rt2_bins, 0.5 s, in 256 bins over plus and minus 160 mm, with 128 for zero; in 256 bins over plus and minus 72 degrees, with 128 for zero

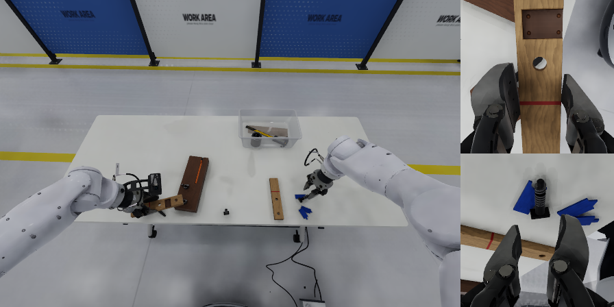R 494 -294 57, -11 21 -97, -87 -49 -1, 34. L 403 297 122, 13 -45 -88, -96 -30 1, 39. Camera 174 14 808, 56 2 -83, 3 -100 -1

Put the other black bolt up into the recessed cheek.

0 128 129 110 129 129 128 203 128 128 128 128 128 128 255
